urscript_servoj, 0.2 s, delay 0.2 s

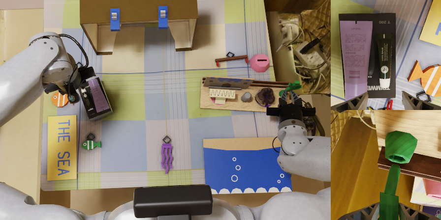R joints -17 -16 -53 -106 -106 35 49, 365 -402 69, 85 -20 -48, 10 97 -21, 13. L joints 8 -27 8 -103 15 -29 -74, 383 261 160, 0 0 -100, -33 94 -1, 26. Camera 91 11 1116, 22 -1 -98, -5 -100 0
servoj([-0.3021, -0.2753, -0.9270, -1.8579, -1.8443, 0.6106, 0.8513]) # right
rq_move(214) # right
servoj([0.1365, -0.4680, 0.1391, -1.7975, 0.2566, -0.5124, -1.2892]) # left
rq_move(175) # left

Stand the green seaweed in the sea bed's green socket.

servoj([-0.3207, -0.3025, -0.9264, -1.8352, -1.8321, 0.6293, 0.8543]) # right
rq_move(255) # right
rq_move(176) # left
